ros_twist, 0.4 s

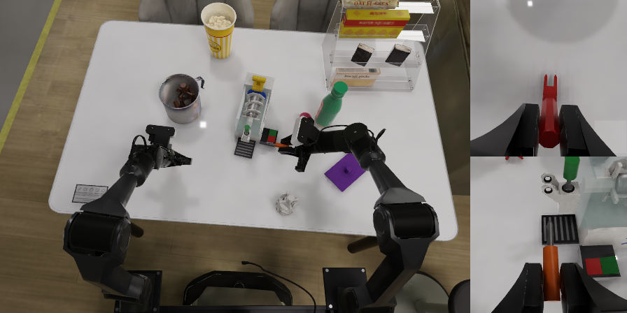R 402 -91 128, 16 75 -65, 98 -21 0, 11. L 375 252 61, 39 -5 -92, -11 -99 0, 13. Camera 13 40 978, 38 1 -92, 6 -100 1

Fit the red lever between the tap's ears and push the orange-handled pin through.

right_twist: {linear: {x: 0.000, y: 0.000, z: 0.000}, angular: {x: 0.00, y: 0.00, z: 0.00}}
right_gripper: {position: 0.000}
left_twist: {linear: {x: -0.034, y: -0.090, z: 0.120}, angular: {x: -0.27, y: -0.43, z: -0.21}}
left_gripper: {position: 0.001}
